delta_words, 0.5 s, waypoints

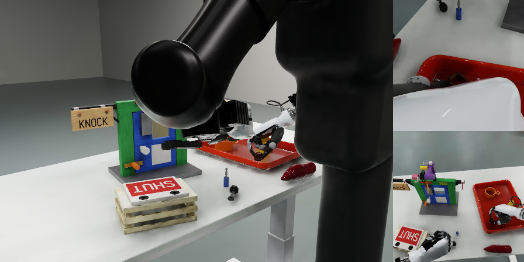R 190 360 1068, -44 64 -63, -83 -1 56, 20, tips -29 106 192, -37 158 215, -42 112 160, -63 117 152, -84 123 145. L 64 241 834, -38 64 67, 87 0 49, 36, tips 22 116 189, 23 188 198, 32 129 148, 54 134 141, 75 138 136. Camera 391, 0 25 97, 100 0 0

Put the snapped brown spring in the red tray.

R down 16 near 1 tipaway 0 close 20i500500500 L right 0 close 1t500501500i500499500
